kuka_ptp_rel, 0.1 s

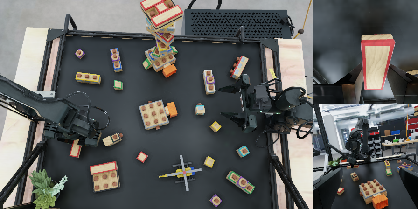R joints -14 9 0 14 -15 10, 17 -211 209, -1 99 10, 99 3 -15, 80. L joints -19 75 37 -47 19 -103, -123 292 47, -34 5 -94, -13 -99 0, 31. Camera -223 -13 959, 28 2 -96, 5 -100 0

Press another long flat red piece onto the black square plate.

L: PTP_REL {A1 0.10, A2 0.24, A3 -0.06, A4 0.29, A5 0.01, A6 0.10}
L: GRIP(0.0)
